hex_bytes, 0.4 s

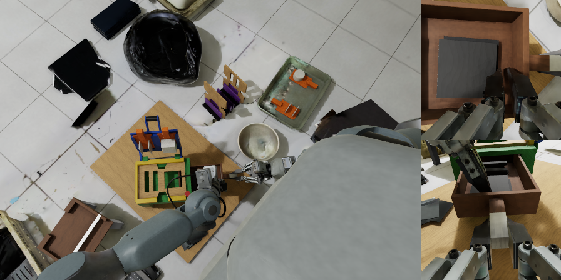R 77 1061 206, -92 38 -8, -8 0 100, 16. L 27 1054 192, 16 90 41, 97 -21 8, 7. Camera 1200, 0 95 31, 100 0 0

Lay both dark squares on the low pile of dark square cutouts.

800800800800800800FFF8277407AC93A80C87E619
